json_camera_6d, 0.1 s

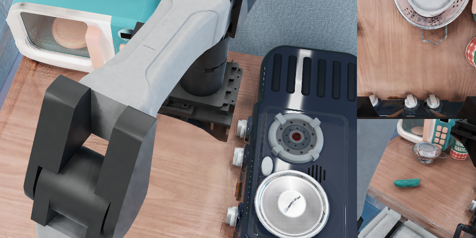R 67 7 812, -5 55 83, 23 -81 54, 40. Camera 793, 0 -48 -88
{"arm": {"position": [0.067, 0.007, 0.812], "rotation": [-0.971, -0.220, 0.090, 0.233, -0.807, 0.543], "gripper": 0.040}}

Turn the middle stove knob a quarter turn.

{"arm": {"position": [0.082, 0.013, 0.804], "rotation": [-0.981, -0.151, 0.120, 0.193, -0.786, 0.588], "gripper": 0.039}}
